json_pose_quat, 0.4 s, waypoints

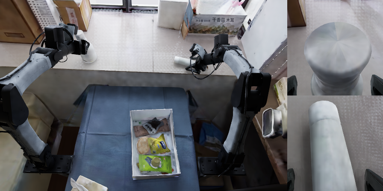R 511 -286 20, 35 66 -67, 92 -39 9, 79. L 533 295 126, 84 -22 -49, -21 -98 6, 85. Camera -150 -23 739, 53 -1 -85, 1 -100 2
{"right": {"position": [0.511, -0.286, 0.020], "rotation": [0.190, -0.750, -0.520, -0.362], "gripper": 0.079}, "left": {"position": [0.533, 0.295, 0.126], "rotation": [0.082, 0.860, -0.076, 0.498], "gripper": 0.085}}

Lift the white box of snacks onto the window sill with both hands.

{"right": {"position": [0.491, -0.298, 0.066], "rotation": [0.186, -0.751, -0.522, -0.360], "gripper": 0.080}, "left": {"position": [0.470, 0.298, 0.155], "rotation": [0.081, 0.859, -0.074, 0.499], "gripper": 0.086}}
